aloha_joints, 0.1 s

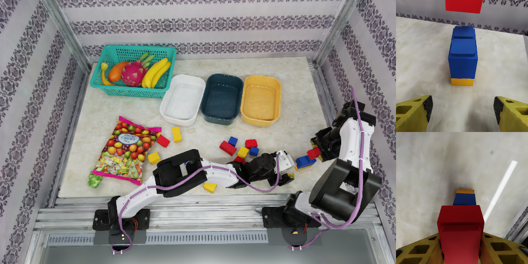R joints -30 78 60 -69 -4 41, 203 -409 115, 8 3 -100, -94 -32 -9, 31. L joints -75 138 88 28 -2 -1, 174 -311 43, 27 -88 -39, -96 -29 0, 59. Camera -164 10 939, 49 1 -87, -1 -100 -2
[-1.315, 2.417, 1.529, 0.489, -0.027, -0.020, 0.63, -0.522, 1.355, 1.049, -1.209, -0.076, 0.714, 0.33]

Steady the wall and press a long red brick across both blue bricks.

[-1.308, 2.439, 1.572, 0.523, -0.015, -0.010, 0.64, -0.506, 1.361, 1.027, -1.184, -0.085, 0.767, 0.00]
